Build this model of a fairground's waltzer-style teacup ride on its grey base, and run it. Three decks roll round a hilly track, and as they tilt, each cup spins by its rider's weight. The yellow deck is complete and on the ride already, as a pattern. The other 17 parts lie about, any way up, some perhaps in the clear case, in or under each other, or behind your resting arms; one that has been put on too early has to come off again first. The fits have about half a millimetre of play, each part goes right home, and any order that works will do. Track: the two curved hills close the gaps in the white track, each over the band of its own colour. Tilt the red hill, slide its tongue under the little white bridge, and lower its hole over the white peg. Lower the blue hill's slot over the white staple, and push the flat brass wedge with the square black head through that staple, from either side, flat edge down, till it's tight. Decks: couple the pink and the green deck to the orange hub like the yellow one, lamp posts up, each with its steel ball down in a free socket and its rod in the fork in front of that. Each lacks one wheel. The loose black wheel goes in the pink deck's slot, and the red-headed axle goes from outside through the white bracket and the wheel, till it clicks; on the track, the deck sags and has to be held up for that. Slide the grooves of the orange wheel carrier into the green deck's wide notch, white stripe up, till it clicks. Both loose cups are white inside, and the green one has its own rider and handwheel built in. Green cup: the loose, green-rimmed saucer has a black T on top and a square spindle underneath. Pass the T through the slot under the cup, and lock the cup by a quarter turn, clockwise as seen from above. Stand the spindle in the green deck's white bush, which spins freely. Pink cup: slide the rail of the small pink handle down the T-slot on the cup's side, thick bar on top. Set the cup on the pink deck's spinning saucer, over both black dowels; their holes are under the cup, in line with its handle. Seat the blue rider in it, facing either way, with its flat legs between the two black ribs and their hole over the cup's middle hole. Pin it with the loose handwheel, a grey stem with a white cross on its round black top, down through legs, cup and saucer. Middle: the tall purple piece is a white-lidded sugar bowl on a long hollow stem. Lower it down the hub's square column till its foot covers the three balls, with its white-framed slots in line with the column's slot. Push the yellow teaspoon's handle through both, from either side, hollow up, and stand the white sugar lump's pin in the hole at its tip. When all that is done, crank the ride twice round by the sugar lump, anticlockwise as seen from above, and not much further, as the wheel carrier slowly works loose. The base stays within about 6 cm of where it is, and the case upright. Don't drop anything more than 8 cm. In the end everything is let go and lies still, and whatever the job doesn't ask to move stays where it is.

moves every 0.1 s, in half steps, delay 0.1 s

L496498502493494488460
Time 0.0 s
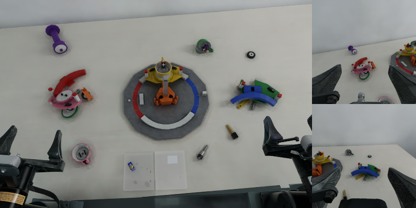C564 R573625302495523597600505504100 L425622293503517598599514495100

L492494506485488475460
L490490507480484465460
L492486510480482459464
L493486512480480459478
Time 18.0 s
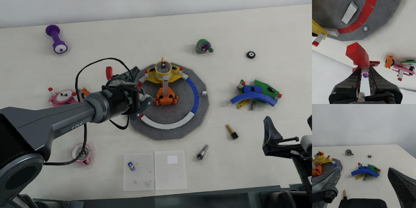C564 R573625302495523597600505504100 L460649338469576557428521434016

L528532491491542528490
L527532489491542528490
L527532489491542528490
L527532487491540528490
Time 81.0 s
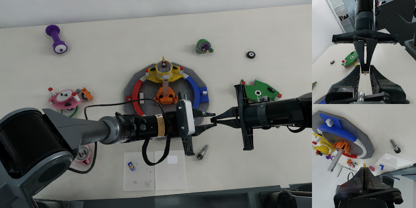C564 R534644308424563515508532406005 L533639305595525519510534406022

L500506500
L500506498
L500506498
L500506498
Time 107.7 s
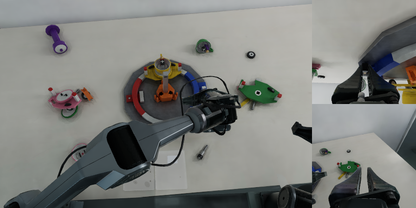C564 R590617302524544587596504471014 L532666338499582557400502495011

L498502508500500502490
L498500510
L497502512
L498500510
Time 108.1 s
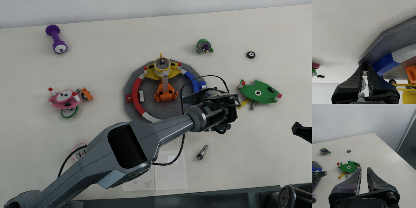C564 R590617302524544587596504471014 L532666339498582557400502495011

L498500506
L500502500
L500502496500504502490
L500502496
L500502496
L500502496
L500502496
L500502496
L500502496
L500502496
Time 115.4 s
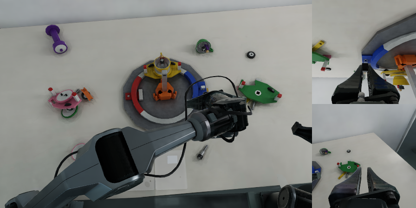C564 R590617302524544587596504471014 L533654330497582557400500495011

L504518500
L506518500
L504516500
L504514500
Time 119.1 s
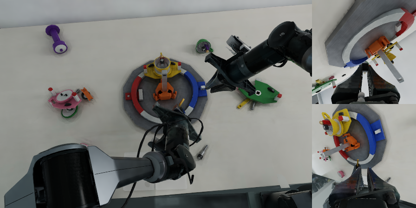C564 R530640331443582499578553466014 L509654323504557582424448540012

R444518491477492511500
R452512490480492509500
R462510490486494507500
R468506492492496506500
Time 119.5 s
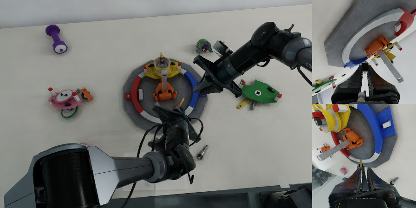C564 R523644331440579488577552462014 L509654323504557582424448540012

R472504491494496504500
R476504493496496504500
R478504497
R480504497
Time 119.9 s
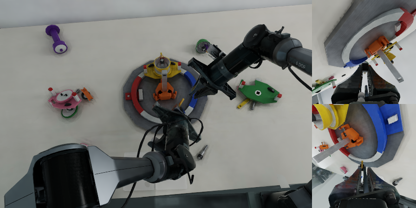C564 R520647330439578484577551461014 L509654323504557582424448540012

R480504499
R482502499
R486498499
R490496498
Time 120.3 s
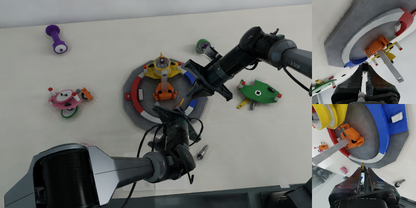C564 R518648330439578484576551461014 L509654323504557582424448540012

R492494498
R492494498
R492494498
R494496498
R496496500
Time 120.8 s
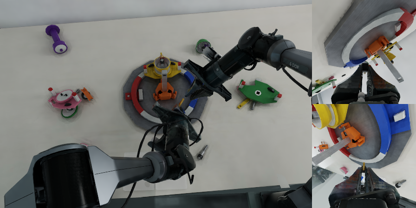C564 R517648329439577483576552461014 L509654323504557582424448540012

hold
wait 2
R490510498498502500500
R482520493498504500500
R482522491498506498500
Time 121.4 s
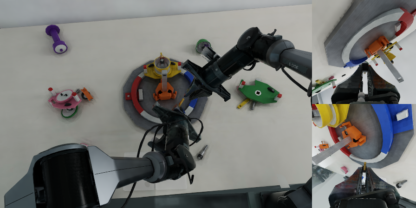C564 R516648329438577484576552462014 L509654323504557582424448540012

R484528491
R488528491
R492522494
R494520494
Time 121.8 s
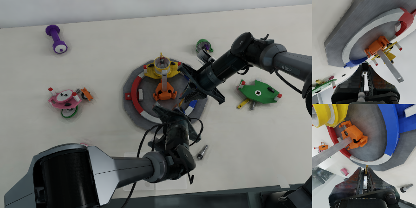C564 R513651329439577485576552461014 L509654323504557582424448540012

R494520494
R492524492
R491526490
R491526488
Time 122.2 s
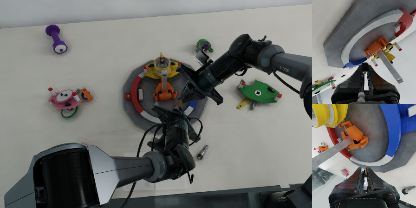C564 R512652329438577486575553460014 L508654323503557582424448539012

R495524488 L504496500
R497520488 L506494498
R497520488 L506494500
R497520488 L506494498
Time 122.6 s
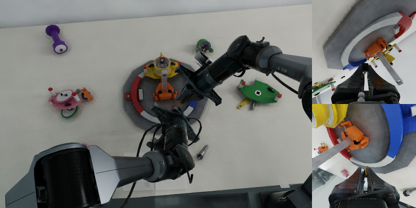C564 R511653329438577486575553460014 L507655323503557582424448539012

R497520488 L506494498
R499518488 L508492500
R500514490 L508492500
R500512492 L508490500
R500508494 L508488500
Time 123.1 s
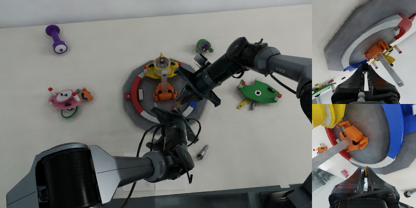C564 R511654328438577486575553460014 L507656323502558582425447539012

R500508494 L508488500
R500508492 L508488500
R500508492 L506490500
R500508494 L506490502
R500508494 L506490500
R500508492 L506490500
R500508494 L506492500
R500508494 L506492500
R500508494 L506492500
R500508494 L504492500
R500508494 L504492500
R500508494 L504494500
R500508494 L504494502
R500508494 L504494500
R500508494 L504494500
R500508494 L504494500
R500508494 L504494500
R500508494 L504494500
R500508494 L502496500
R500508494 L502496502
R500508494 L502496502
R500508494 L502496502
R500508494
R500508494
R500508494498498500487
R500508494498498500487
R500508492 L504502498
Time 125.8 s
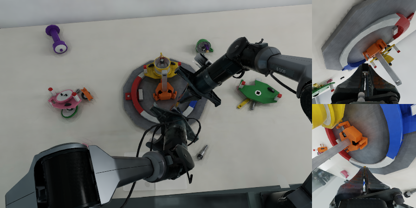C564 R511654329438577486575553459002 L507655323502557582424447538012

R500510490 L504504498
R500510490 L504504498
R500510490 L504506498
R498510490 L502506498
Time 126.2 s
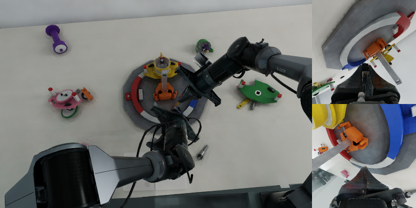C564 R511654329438577487574553460000 L507654323502557582424448539012

R498510490 L502506498
R498510490 L502506498
R498510490 L500506498
R498510490 L500506498
R498510490 L502506498
R498510490 L500506498
R498508490 L500504498
R498508490 L500504498
R498508490 L500504498
R497508490 L500504498
R497508490
R497508490
R497508490
R497508490
R497508490
R497508490
R497508490
R502498494498498500524
R508490498498500502524
R512486499498500502516 L496502502
R516484501 L488498507504494502490
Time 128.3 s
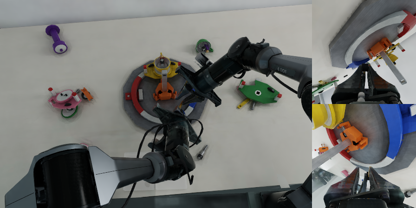C564 R512653329437577486574553459023 L509655322506558581425449542012

R518482501 L484498507502492502490
R518480501 L482502505502492502490
R516484501 L480504505500494502490
R514488499 L480508505500494502490
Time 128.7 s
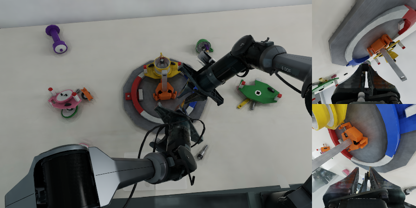C564 R513652329436576486573554458024 L510654322506557582425449541012

R512490499 L482510503498494502490
R510490498 L484512503
R510490498 L486512501
R510490498 L488512499
R508490498 L488512499
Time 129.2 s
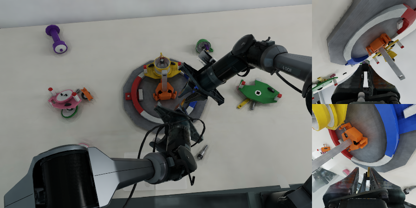C564 R513651329437576486573553458024 L510652323506555583424448540012

R506490502 L490518498
R502488506 L492528496494500504490
R500490508 L492528494494500504490
R500490508 L494526494494500504490
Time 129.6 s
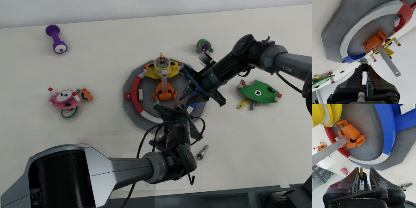C564 R514652328438577484575552459024 L510651323505554584423448538012

R500492508 L494522494494500504490
R500494506 L496516496
R500496504 L496510498
L498504498
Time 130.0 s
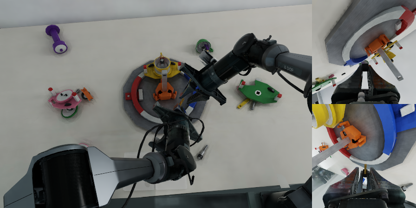C564 R514651328437576485574553459024 L509653323505556583424449539012

hold
hold
hold
hold
